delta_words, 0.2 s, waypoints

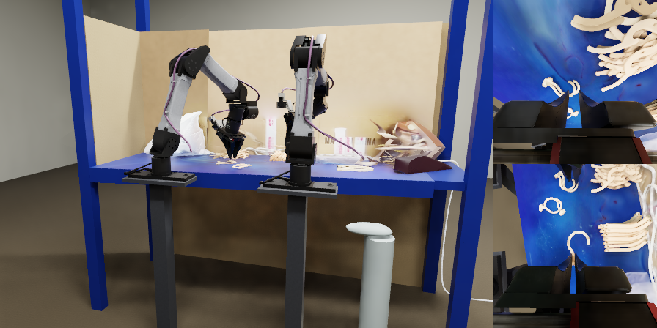R 153 177 1315, -73 64 24, 35 5 93, 5. L -60 237 1391, -25 94 22, 72 3 69, 20. Camera 268, 0 19 98, 100 0 0

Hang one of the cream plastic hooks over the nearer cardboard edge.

R right 8 up 8 away 8 tipaway 2 tipright 1 close 5 L right 0 tipaway 0 close 1
